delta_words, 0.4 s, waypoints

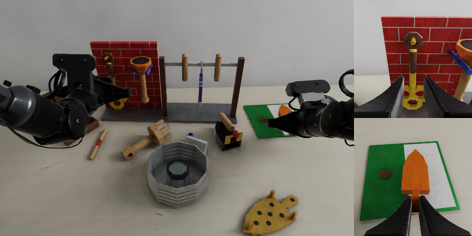R 289 403 475, 6 65 75, 100 -2 -7, 9. L -186 292 518, 5 19 98, 100 1 -6, 23. Camera 452, -1 62 78, 100 2 0

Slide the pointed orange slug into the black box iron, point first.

R left 110 down 13 near 143 tipaway 1 ccw 19 tipleft 1 close 9 L right 0 open 1
